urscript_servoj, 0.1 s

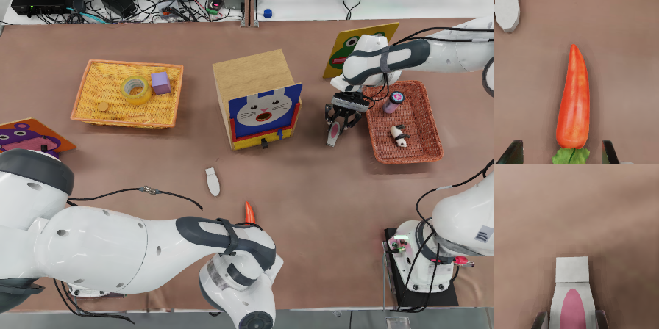R joints -11 37 28 -116 2 122 -144, 425 -314 20, -51 19 -84, 34 94 1, 39. L joints -99 20 -5 -127 42 129 -141, -8 22 91, 53 4 -85, 10 -99 2, 64. Camera -98 23 1034, 35 0 -94, -1 -100 -1
servoj([-0.1919, 0.6444, 0.4888, -2.0195, 0.0379, 2.1365, -2.5182]) # right
rq_move(136) # right
servoj([-1.7260, 0.3448, -0.0845, -2.2178, 0.7284, 2.2529, -2.4608]) # left
rq_move(63) # left

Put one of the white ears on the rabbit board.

servoj([-0.1908, 0.6519, 0.4848, -2.0072, 0.0321, 2.1290, -2.5180]) # right
rq_move(255) # right
servoj([-1.7868, 0.4543, -0.0687, -2.0916, 0.7816, 2.1178, -2.5056]) # left
rq_move(62) # left
